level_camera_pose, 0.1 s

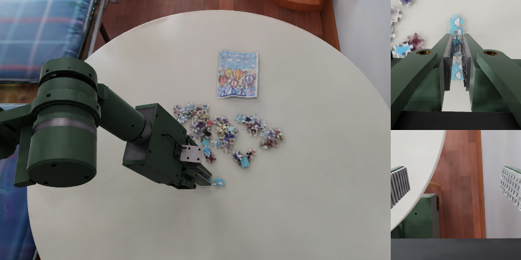R 387 473 -4, 3 95 32, 99 2 -14, 85. L -18 572 162, 38 93 -4, -12 0 -99, 8. Camera 604, -5 91 42, 100 6 0
R597618249503595532599502486085 L496643290538593496488500401008

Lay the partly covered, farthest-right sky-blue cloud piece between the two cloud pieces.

L496644290538592495488500401006
